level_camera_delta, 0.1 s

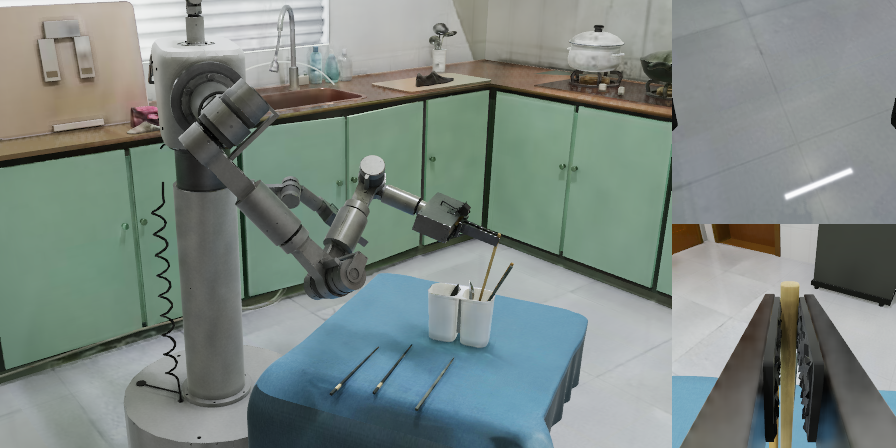R 363 647 1676, 89 28 -37, -39 1 -92, 6. L 77 948 2474, 71 66 24, 29 4 -96, 94. Base. Camera 930, 0 34 94, 100 0 0

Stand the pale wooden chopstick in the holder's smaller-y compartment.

R499511501500500500494 L500500500500500500500
